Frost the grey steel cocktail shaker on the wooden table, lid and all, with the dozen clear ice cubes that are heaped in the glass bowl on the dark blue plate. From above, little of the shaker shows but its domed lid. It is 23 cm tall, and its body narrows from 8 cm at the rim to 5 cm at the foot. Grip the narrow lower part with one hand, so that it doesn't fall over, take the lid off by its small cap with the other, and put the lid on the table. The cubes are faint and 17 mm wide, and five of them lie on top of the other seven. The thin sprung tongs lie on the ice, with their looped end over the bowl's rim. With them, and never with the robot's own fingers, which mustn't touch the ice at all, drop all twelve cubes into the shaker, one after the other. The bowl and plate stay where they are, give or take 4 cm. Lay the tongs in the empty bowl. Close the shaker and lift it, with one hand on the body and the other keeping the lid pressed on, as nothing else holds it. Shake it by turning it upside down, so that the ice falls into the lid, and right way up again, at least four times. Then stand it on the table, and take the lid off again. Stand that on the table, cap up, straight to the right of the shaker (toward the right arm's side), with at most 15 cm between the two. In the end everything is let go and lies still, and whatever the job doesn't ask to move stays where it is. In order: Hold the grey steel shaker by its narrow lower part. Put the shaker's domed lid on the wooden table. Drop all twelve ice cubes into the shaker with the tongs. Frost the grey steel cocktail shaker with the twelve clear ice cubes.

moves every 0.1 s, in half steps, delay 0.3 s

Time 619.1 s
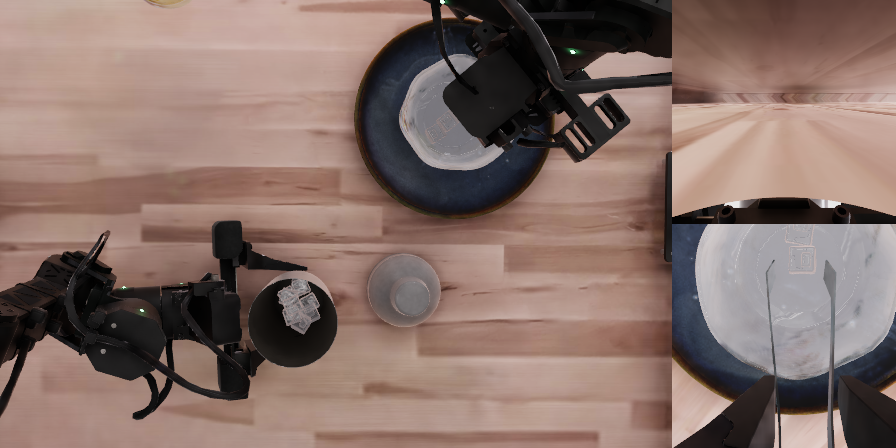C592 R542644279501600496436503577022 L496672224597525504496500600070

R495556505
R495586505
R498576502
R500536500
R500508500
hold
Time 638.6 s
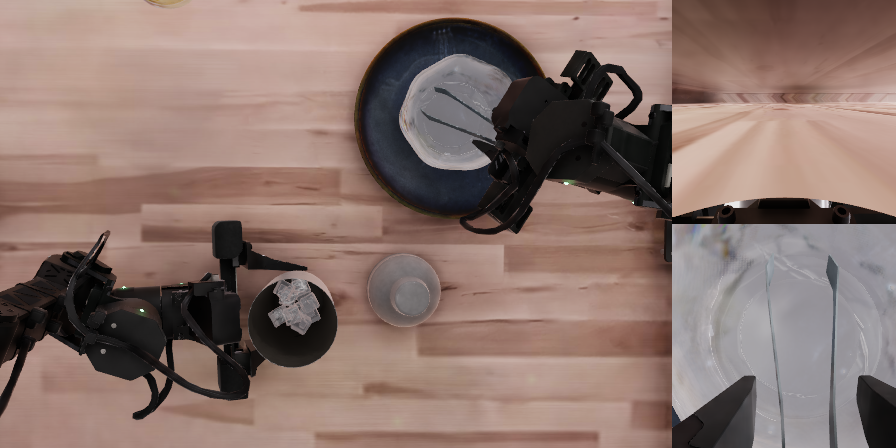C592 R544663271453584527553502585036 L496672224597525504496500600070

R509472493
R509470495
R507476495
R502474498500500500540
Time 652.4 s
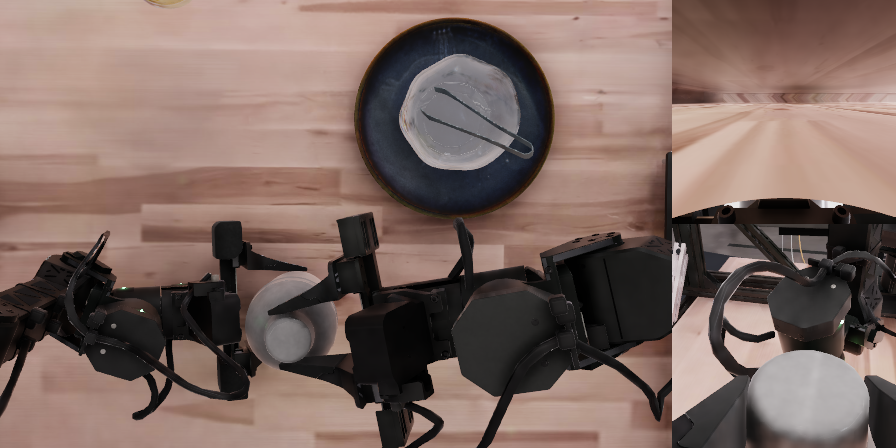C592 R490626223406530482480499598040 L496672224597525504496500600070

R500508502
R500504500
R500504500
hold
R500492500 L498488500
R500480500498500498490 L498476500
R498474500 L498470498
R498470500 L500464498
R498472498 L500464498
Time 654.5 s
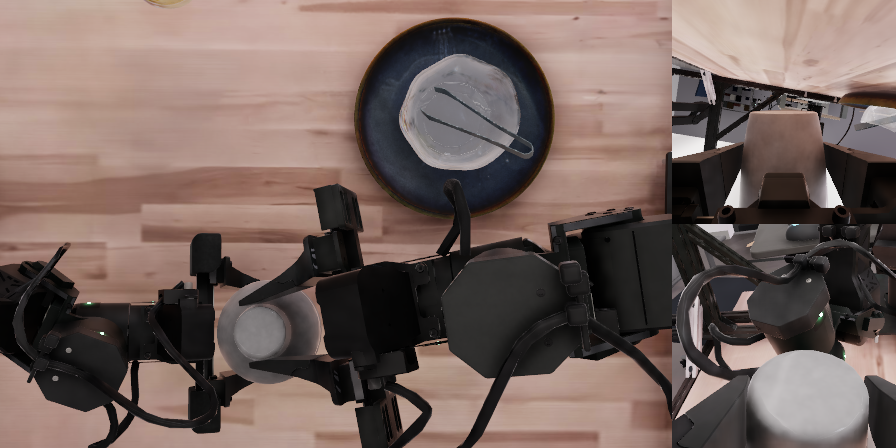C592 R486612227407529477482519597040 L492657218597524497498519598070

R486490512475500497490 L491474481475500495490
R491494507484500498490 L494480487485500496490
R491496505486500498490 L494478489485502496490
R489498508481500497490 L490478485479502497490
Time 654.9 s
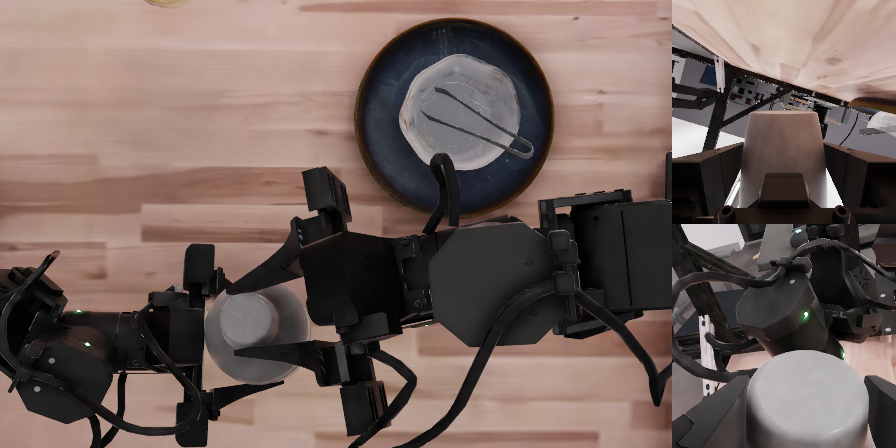C592 R484610230407526475483531593040 L490654215597522493499532595070

R485494510477500497490 L489472479475502495490
R491498505484500498490 L494480489485500496490
R490496503484500498490 L495478491485500496490
R489498506481500497490 L490476487479500495490
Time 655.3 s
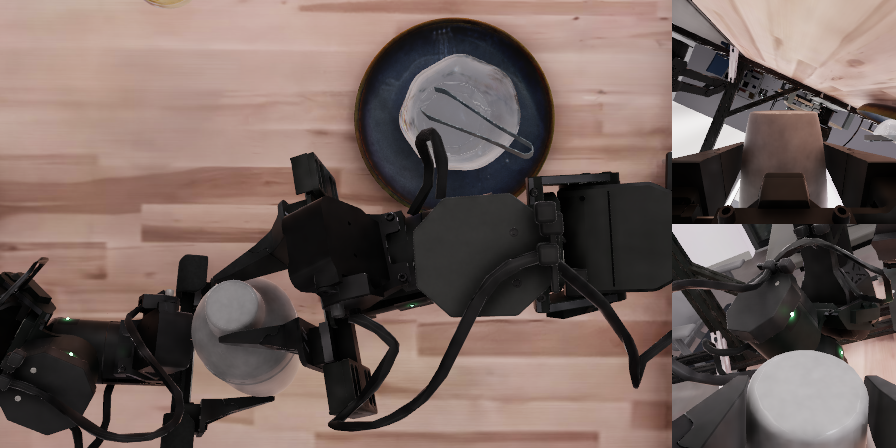C592 R481609232407525472485543589040 L488651212597520490501543590070

R485496508477500497490 L490472483475500495490
R490498503484498498490 L493480491485500496490
R490500503484498498490 L492478489485500496490
R488500504480500499490 L490474489479500495490
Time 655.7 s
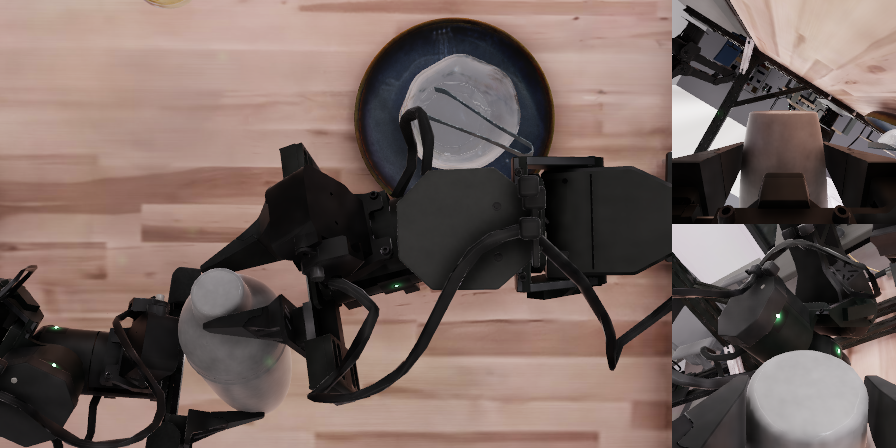C592 R479609234407523471487552584040 L487648209598518487502553585070

R487500506475500497490 L488472486475502495490
R490500501484500498490 L493478491483500496490
R490500501486498498490 L493478493485500496490
R488500502482498499490 L491474491481500497490
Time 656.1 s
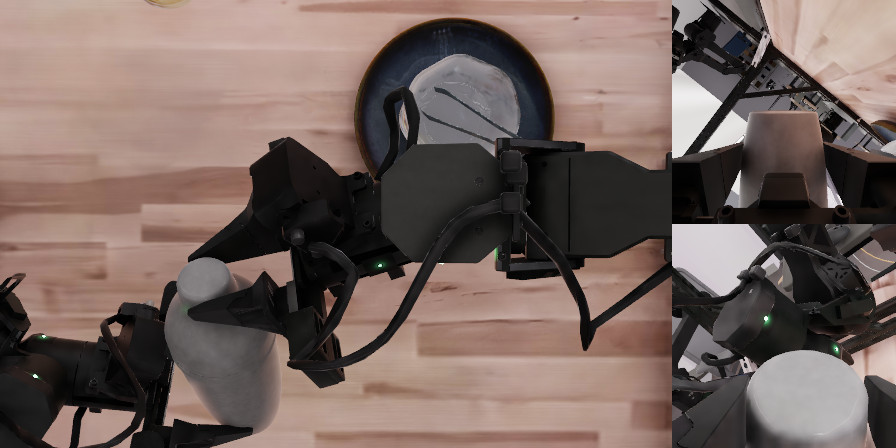C592 R477609236407520469488564576040 L484644206598514484503565576070

R486500504477500497490 L488470488477500495490
R492502499484498498490 L493478491483500496490
R490502499484498498490 L493478493483500496490
R488502500480500499490 L489474493479500497490
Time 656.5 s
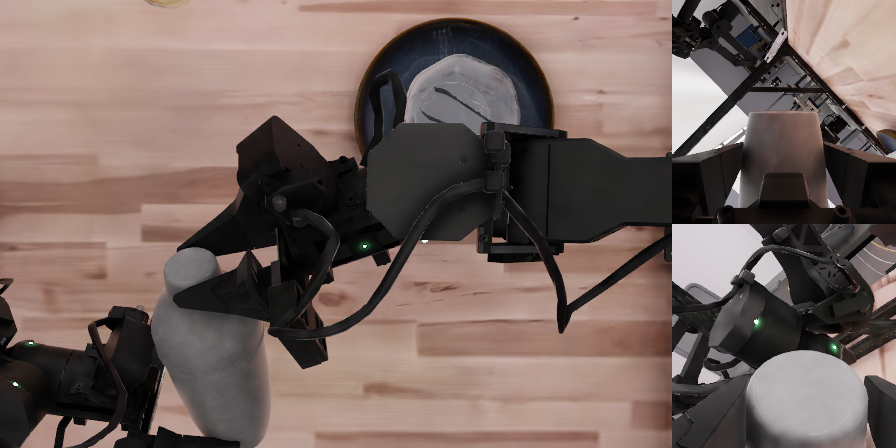C592 R475609237407518467489572569040 L483641204598511482505572569070

R486504500475500497490 L486472490477500495490
R492504499484498498490 L493478495483498496490
R492502497486498498490 L494478497483498496490
R488502498482498499490 L491474495479500497490
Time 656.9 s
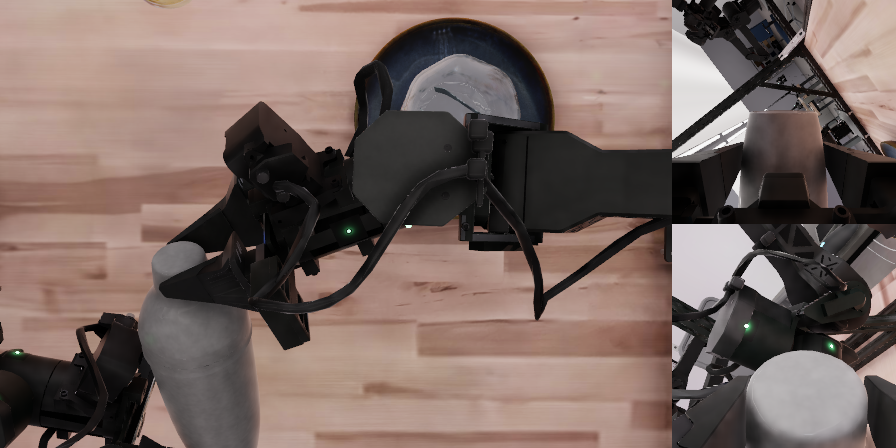C592 R472610239407514466492582557040 L480636201598507479507581558070

R486504500475498497490 L487470492477500495490
R491500495484498500490 L492478497485498496490
R491502495486498500490 L492480499484498498490
R489502495482498499490 L490474497479500497490
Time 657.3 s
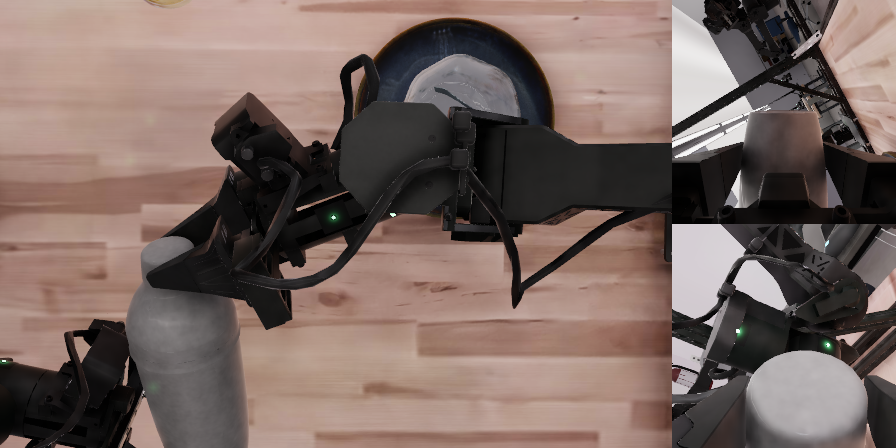C592 R470611240407512465493588547040 L478632199598503478508588547070

R486506498475498497490 L487468496475500495490
R492500497484498500490 L494480499485498496490
R491502495484498498490 L494480499486498498490
R489502493480498499490 L490474499479498497490
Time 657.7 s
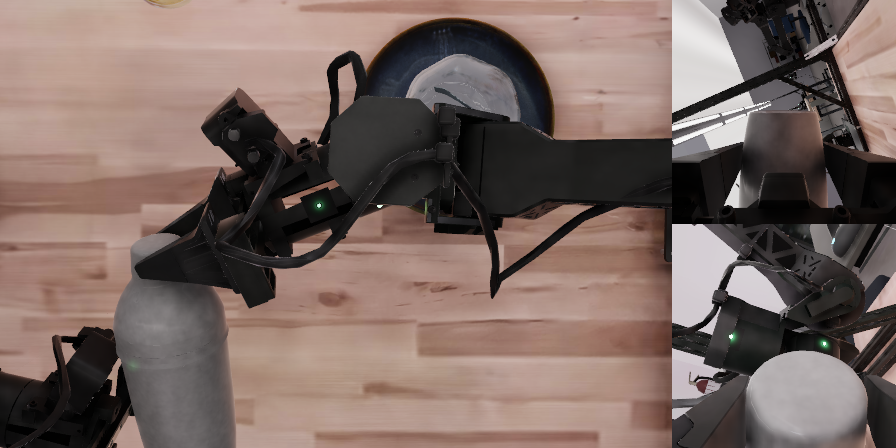C592 R468613240407509464495593537040 L476629198597499478509592537070

R487506494476498499490 L488470498475500495490
R487506494476500499490 L488472500475500497490
R487506492475498497490 L486470500475500497490
R487506492475498497490 L488470500475498497490
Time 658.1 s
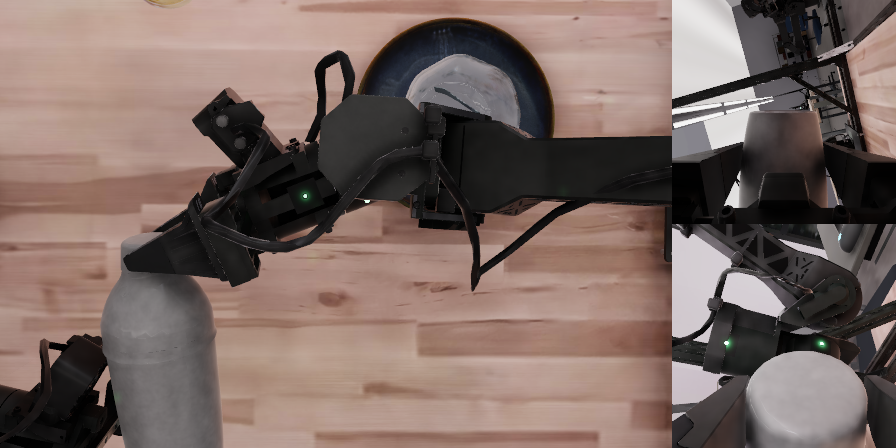C592 R465614241407505464497597522040 L474624196597494478511597523070

R489504491476498499490 L488472502475498495490
R488506490474498500490 L488470502473498496490
R488506490476498499490 L488472504475498497490
R488506490476498499490 L489472506475498497490
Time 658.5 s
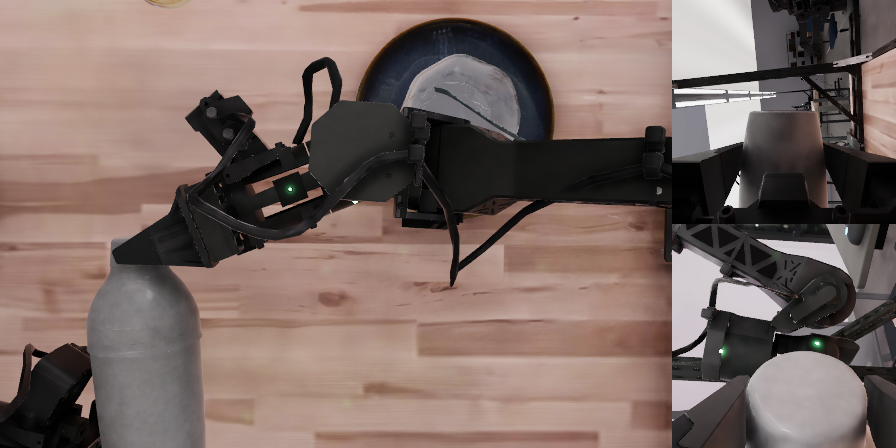C592 R463617241407501464499600505040 L471619195597489479512599506070

R490506487474498500490 L489472506473498498490
R492502487476498499490 L491474505475498497490
R490504487476498499490 L491472507475500497490
R490504485474498500490 L489472508473500498490
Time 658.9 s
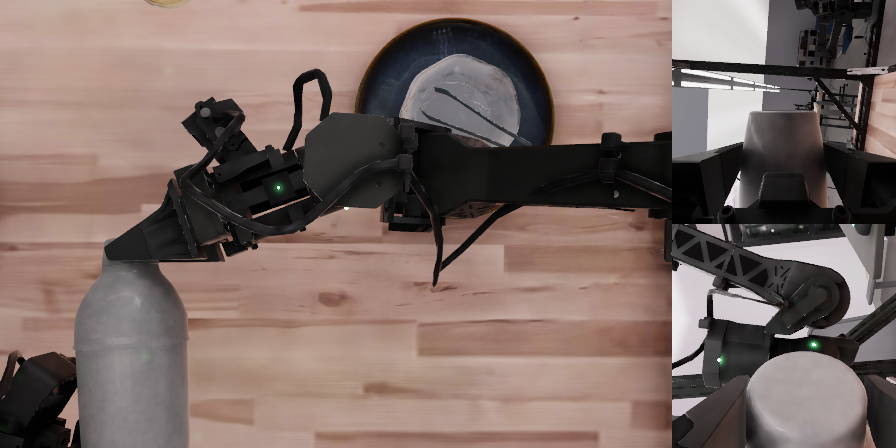C592 R460620241406496465500599488040 L468613195597484481514598489070

R492502485476498501490 L491476507475498497490
R494504485476498501490 L491476509475498497490
R492506483472498502490 L492474513473498498490
R494502485478498501490 L491478509478500499490
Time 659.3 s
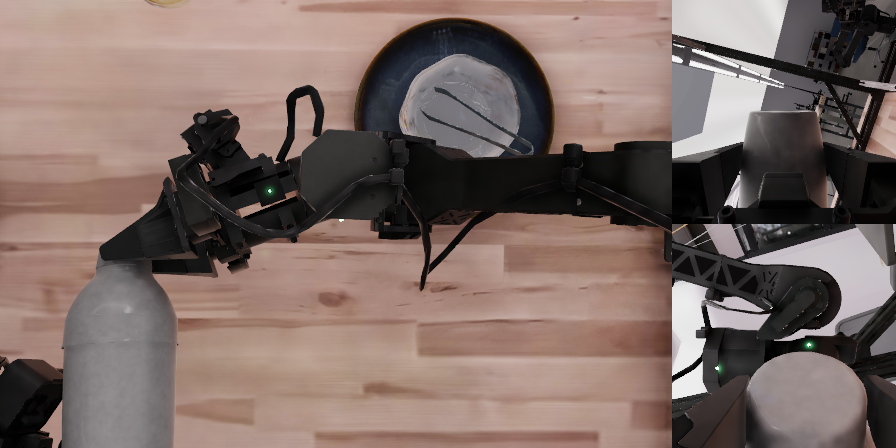C592 R458623239406492467502596470040 L466608196597480484515595472070

R496500482476496501490 L493478511475498497490
R493502481472496500490 L492476513471498498490
R496502482476498501490 L493480511478500499490
R497500480476498501490 L494482513476500499490
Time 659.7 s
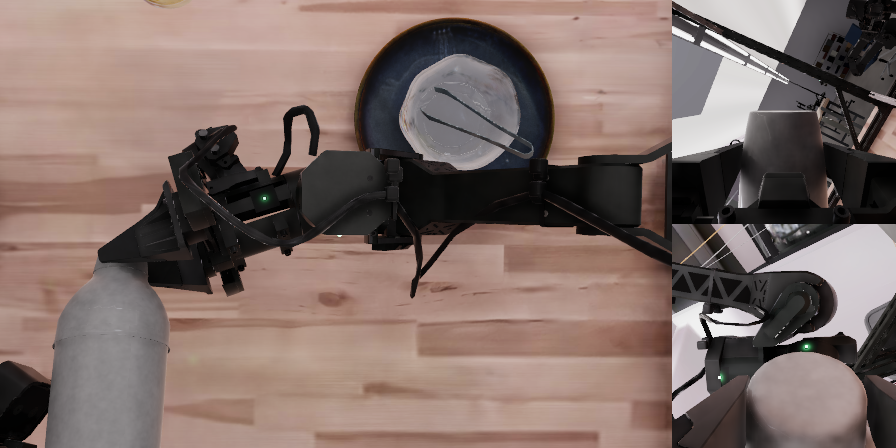C592 R457625238406487469503589455040 L465604197596476488516588456070

R497504480470498502490 L494478517469500498490
R497500482478498501490 L496484515478498499490
R497498482478498503490 L498486514478498499490
R499498480472498504490 L498484516473500498490
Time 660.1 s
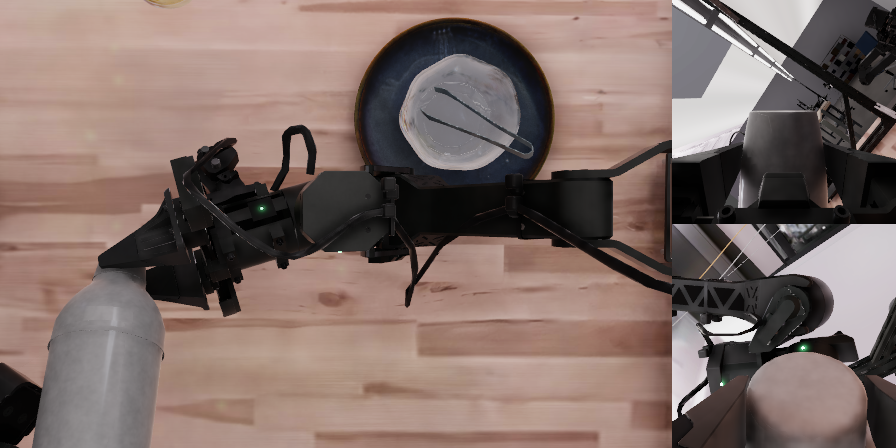C592 R456628235405483472504580440040 L463600199596474492517579441070

R501498480478498501490 L498486514478500499490
R499496482480498503490 L498488514480500499490
R500498484476498503490 L499488518478500499490
R501496480476498503490 L501488518476500499490
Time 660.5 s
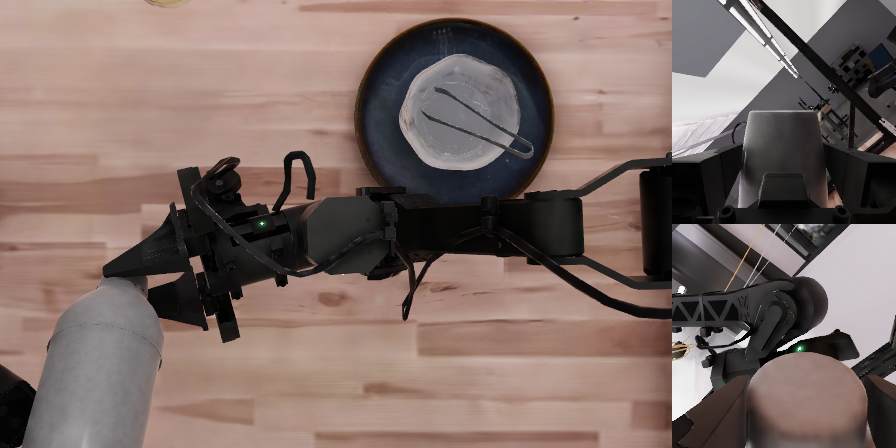C592 R455631232405479476504568427040 L463596202596472497518567428070

R501496480478498501490 L500490516478500501490
R502494484480500503490 L500494514480498501490
R502494484480500503490 L500494516482498501490
R502492486482498503490 L500494512484500500490
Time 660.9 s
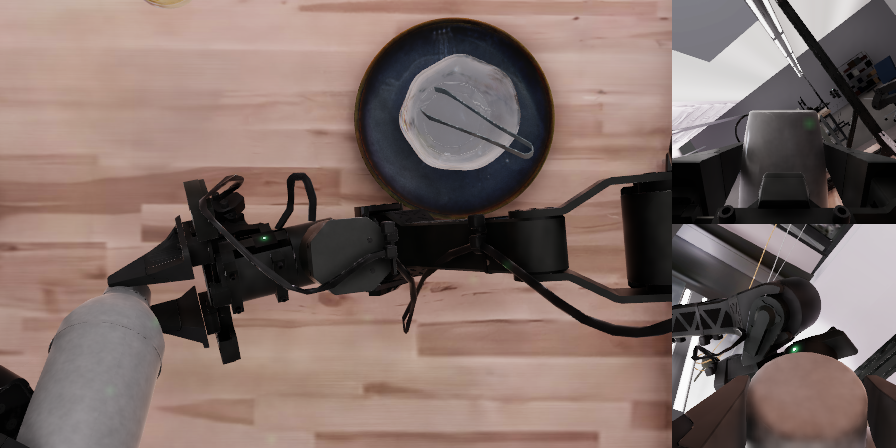C592 R455633230405477479504556418040 L462594205596471501518556419070

R502490484484498504490 L500494512486500500490
R500490486486498504490 L500496512486500500490
R500490488486500504490 L499496510488500500490
R500488488488498504490 L499498510488500500490
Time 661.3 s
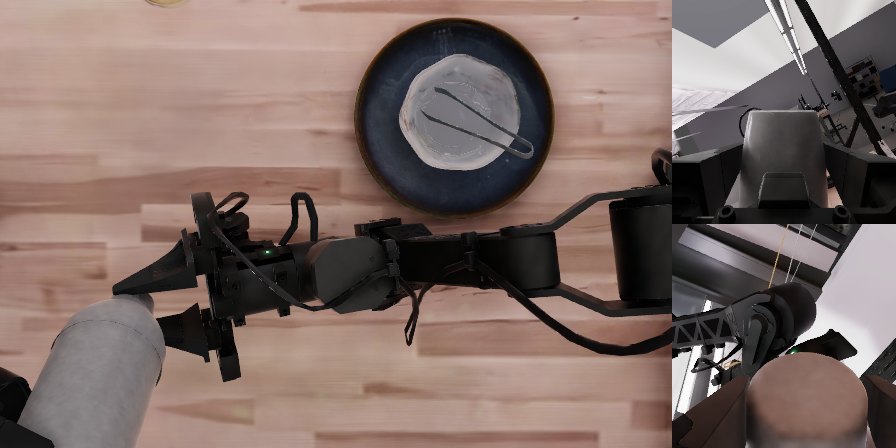C592 R456634228405475483504546411040 L462593207596472505518545413070

R500488488488498504490 L499498510490500499490
R500488488488498504490 L499498510490500499490
R501486492492500503490 L501500506494500501490
R501486492492500503490 L501500506492498501490
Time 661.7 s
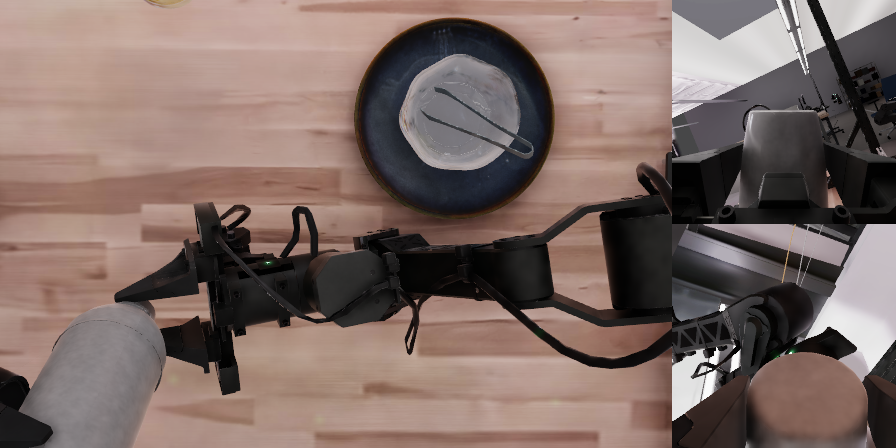C592 R456635226405474485504538408040 L462592209596472507517537409070

R503488490490500503490 L501498508492498501490
R501488490490500503490 L499498508490500499490
R501486490488498504490 L499500508490500499490
R501486490488498504490 L499498508490500499490
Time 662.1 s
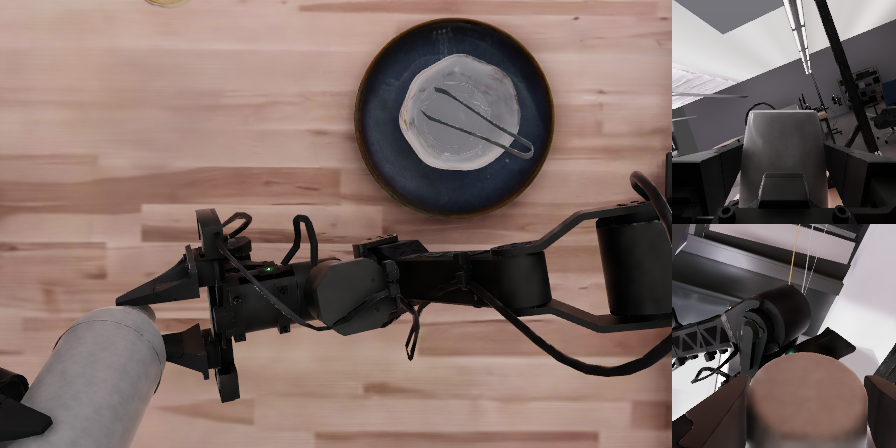C592 R456635225404474487503534406040 L462592210596472508517533407070

R501488490488498504490 L501498508490500501490
R501486492488500504490 L501500508490500501490
R501486492492500503490 L499500506492500499490
R501484494
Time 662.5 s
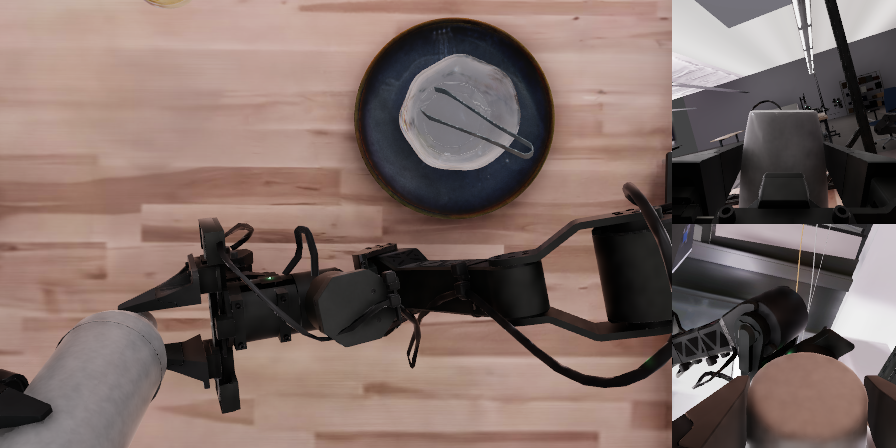C592 R456636223404473489504526403040 L462591212596473510518525405070

R500484498
R500484498
R500484498
R502486498
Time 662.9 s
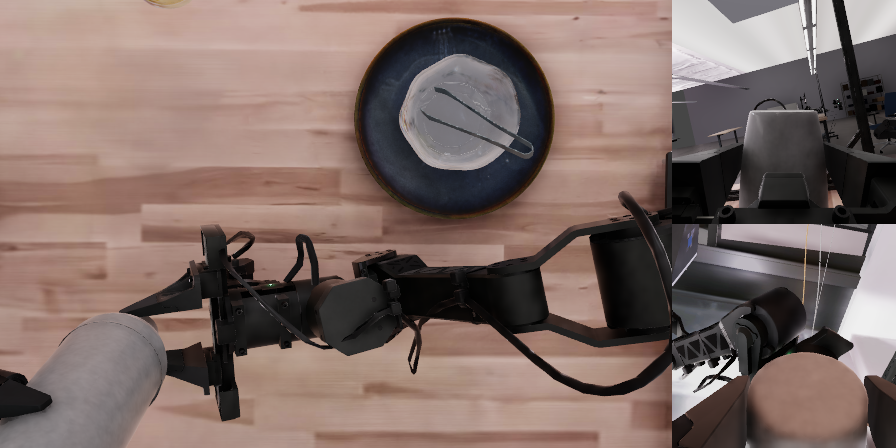C592 R456636222404473490504522402040 L462591213596473512518521404070

R502490498
R500488500
R500492500
R500494498
R500496500
R500494500
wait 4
R499498510514500502490 L501502490514500502490
R501494520527500502490 L501506480529500502490
R499492524535500501490 L503508475535498501490
R499492522535500501490 L503510475535498501490
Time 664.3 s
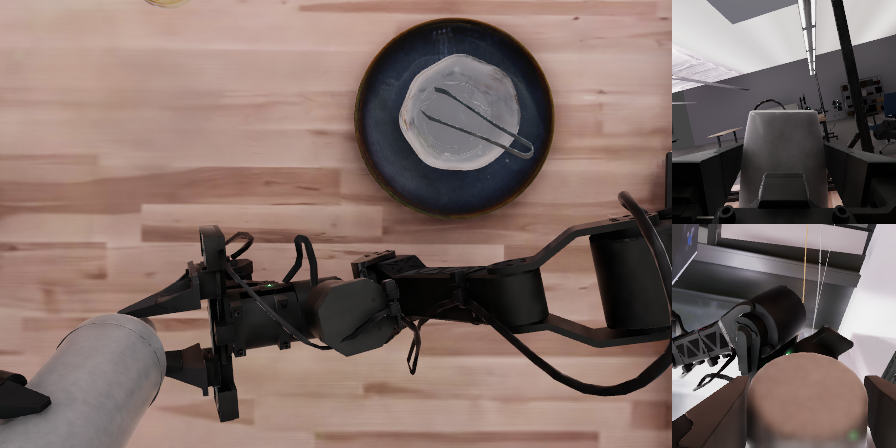C592 R456636222404472490504523403040 L462591213596473511517522404070

R499492520534500499490 L501512476535498501490
R501490520535500501490 L501514476535498501490
R501490518535500501490 L501516478535498501490
R501490518534500499490 L503516479535498501490
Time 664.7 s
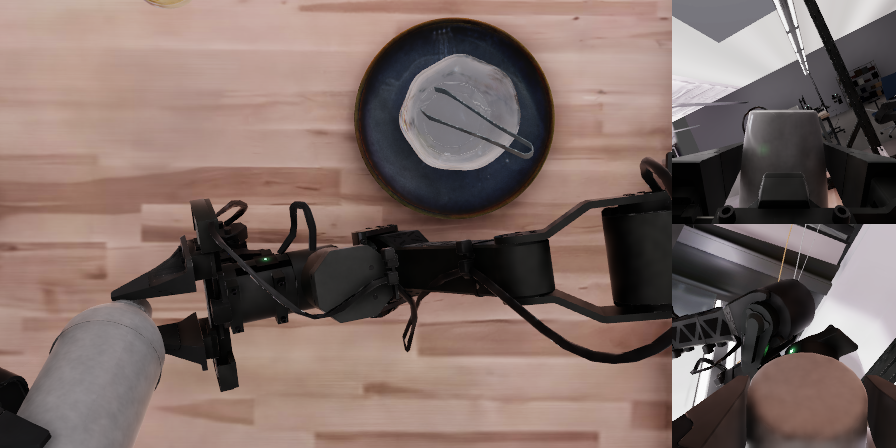C592 R455634227405474483504544410040 L462592208596471505518543412070

R500488516534500499490 L501518480535498501490
R500486514535500501490 L501518480535498501490
R500488512535500501490 L501520482533498501490
R499486510534500499490 L502520484533498501490
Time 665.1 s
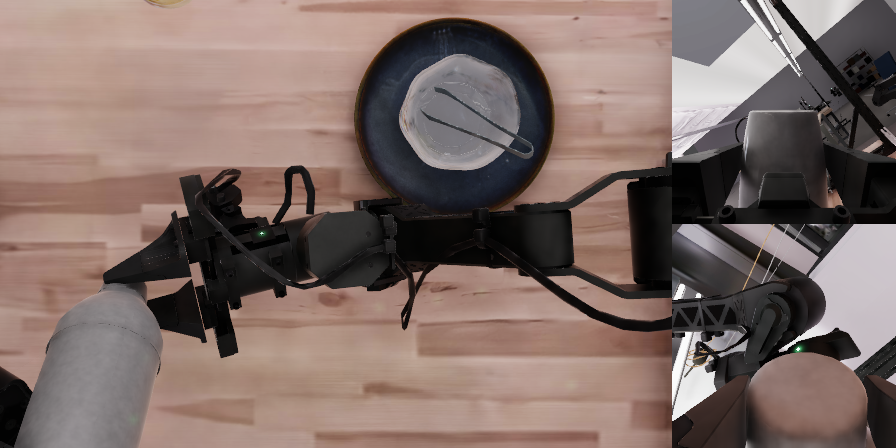C592 R455631232405478477504564423040 L462595203596471499518563424070

R499484510534498499490 L502520486535498501490
R501482508535498501490 L502520488535498501490
R501482506535498501490 L502522488533498503490
R501482504532498500490 L502522488533498501490
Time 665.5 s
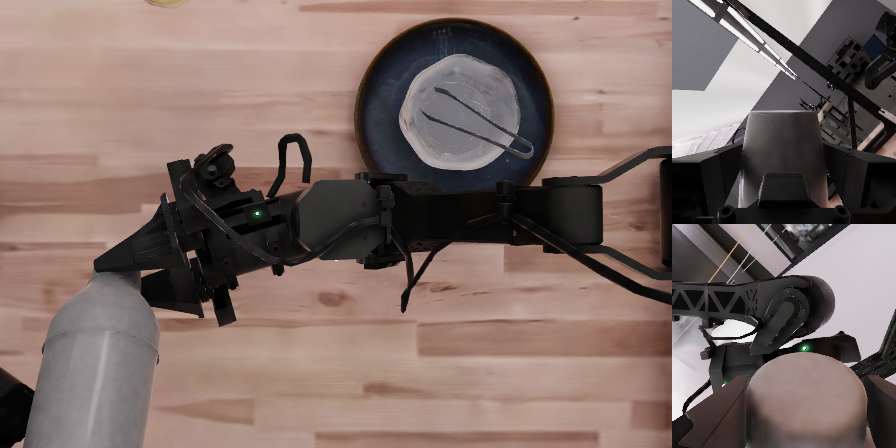C592 R455627235405483472503580440040 L462599199596473493518579441070

R500484502532498500490 L503524490535498501490
R500482502535498501490 L501524492533498501490
R500482500534498499490 L501524494533498501490
R500482498534498499490 L501524496535498501490
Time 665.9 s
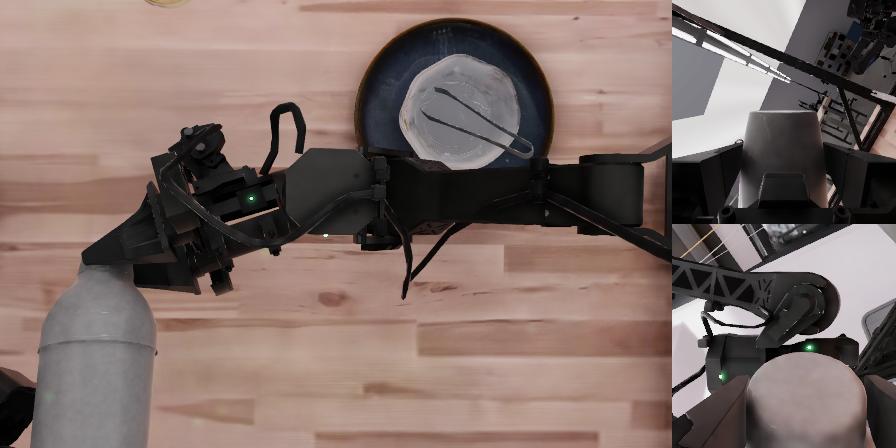C592 R455622238406489468503592460040 L463603196596476488518591462070

R499482496534498499490 L501524496535498501490
R501484494535498501490 L502524498533498501490
R501484494534498499490 L502524498533498501490
R501486492534498499490 L502524500533498501490
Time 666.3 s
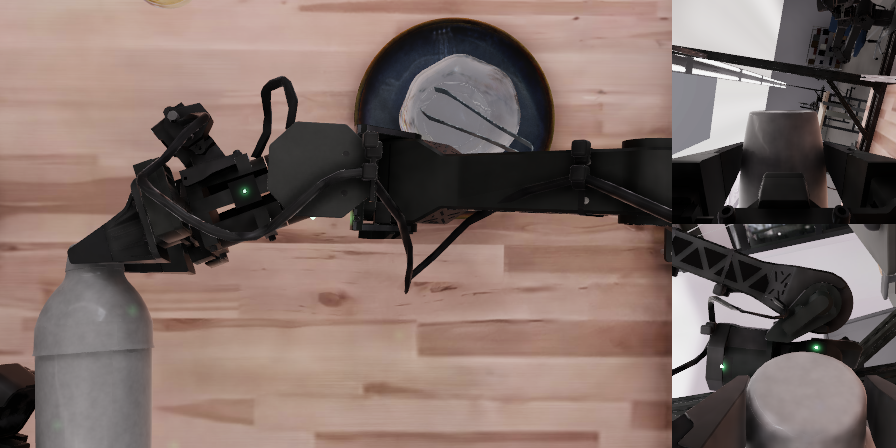C592 R454617240406496466502599484040 L463609195597481483517597485070

R501484490532498500490 L500522502533498501490
R501486490532498500490 L501522504533500501490
R500484488534498499490 L501522506533500501490
R500486488534498499490 L501522506533498501490
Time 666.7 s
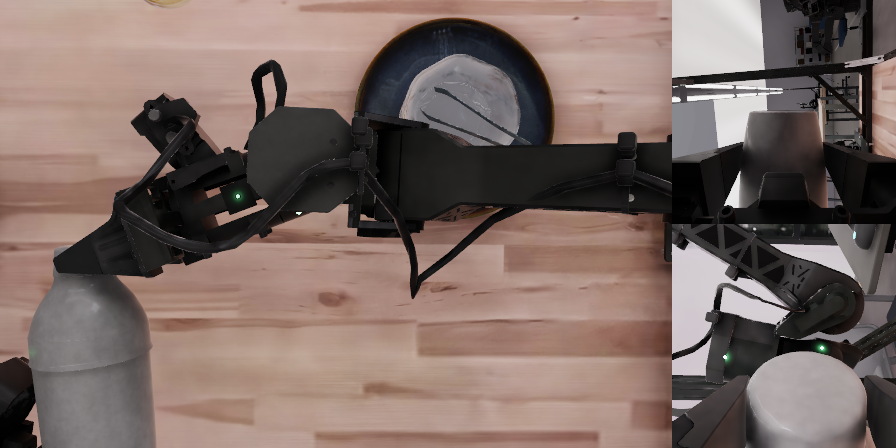C592 R454612240406502465501600504040 L463614194597486480516599505070

R502488484532498500490 L501522508533498501490
R502490484532498500490 L501520508533498501490
R502490484534498499490 L500520512533498501490
R500490484534498499490 L500520512533498501490
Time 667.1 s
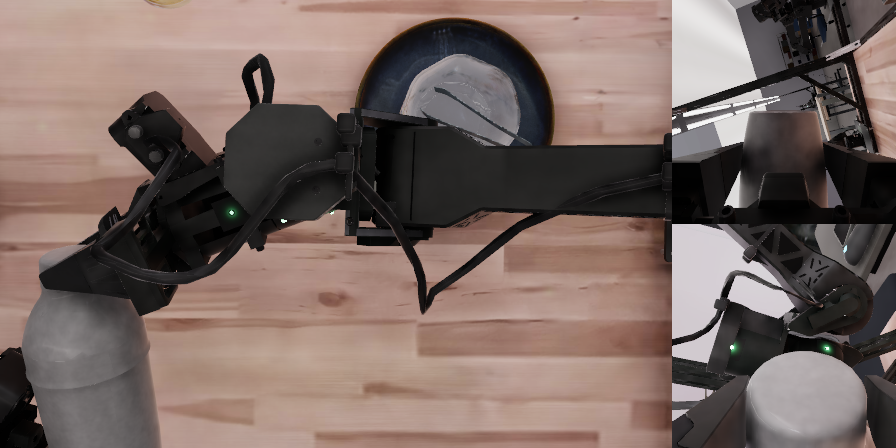C592 R454606239407510465498595531040 L463620195597493478514594531070

R501492482532500498490 L500518514533498501490
R501492480532500500490 L500516514531498502490
R501496480534498499490 L500516516531498502490
R501496478534498497490 L501516518533498501490
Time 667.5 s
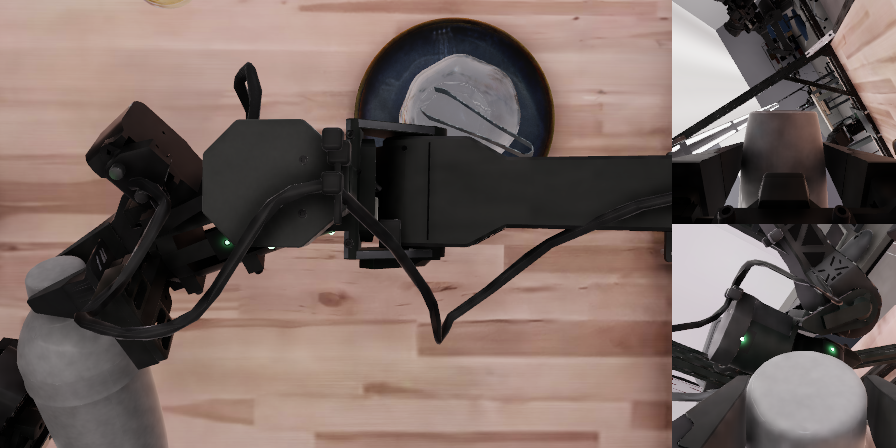C592 R454601237407516468496585552040 L463625197597500478512584553070

R501496478532500498490 L499514518533500501490
R501498478532500500490 L499512518533500501490
R501502476532500500490 L499510520533498501490
R501502478532498498490 L499510520531498502490
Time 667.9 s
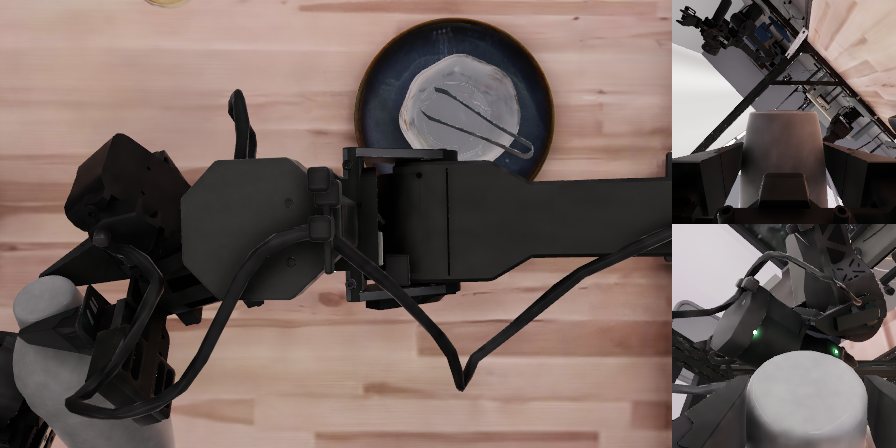C592 R455597233407522472495570571040 L463629201598507479510570571070

R500508484520498497490 L500504512518500499490
R500510486518500497490 L500502512516500500490
R500512484522500497490 L500502512518500499490
R499510482522500497490 L500502514520498501490
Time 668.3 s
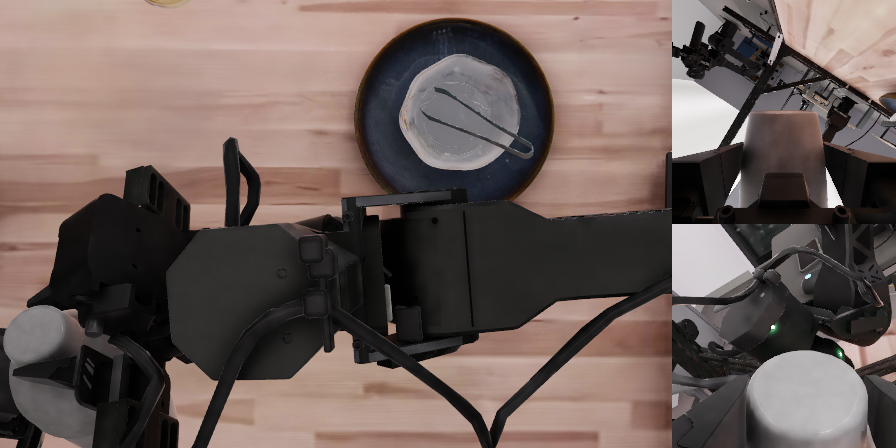C592 R455594229406525476493553584040 L463633204597513482509552585070

R498512484520500497490 L500502514518498501490
R498512486518500497490 L500500512516500500490
R500510486518500497490 L499498510516500500490
R498516488516500496490 L499498510514500500490
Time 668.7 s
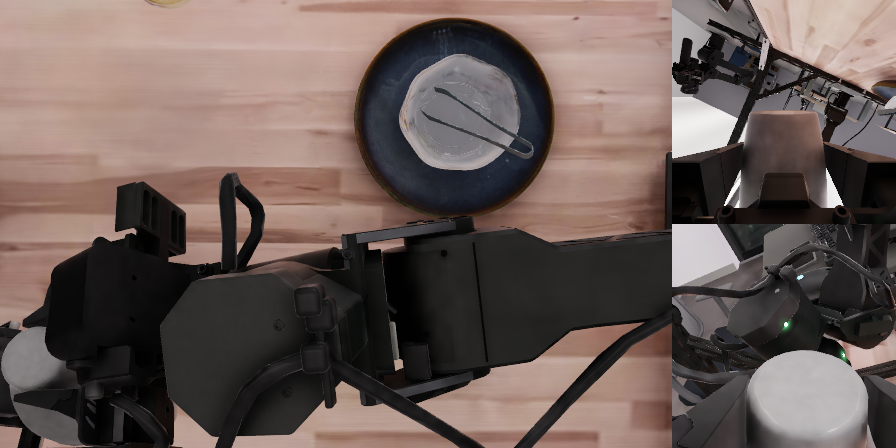C592 R456592227406527479492542591040 L463634207597517484508541591070

R497516490514500496490 L499498508512500500490
R499514490514500498490 L499496508510500499490
R499516490512500496490 L501494506510500499490
R497516492512502496490 L501496506510500499490
